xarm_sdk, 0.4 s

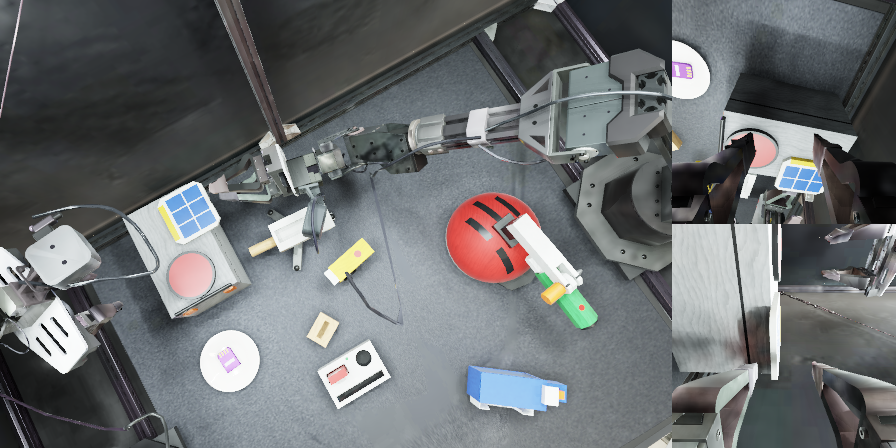R 356 122 123, 19 98 -2, -1 2 100, 45. L 294 312 192, 6 -25 -97, 97 23 0, 44. Camera 131 52 753, 15 -8 -99, -51 -86 0
right.set_servo_cartesian([355.8, 121.8, 123.2, 91.2, 0.7, 169.1])
right.set_gripper_position(716)
left.set_servo_cartesian([294.0, 311.8, 191.5, 179.8, 15.2, 103.1])
left.set_gripper_position(703)

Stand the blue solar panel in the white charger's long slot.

right.set_servo_cartesian([357.0, 137.5, 115.3, 91.7, 0.4, 169.3])
right.set_gripper_position(729)
left.set_gripper_position(718)
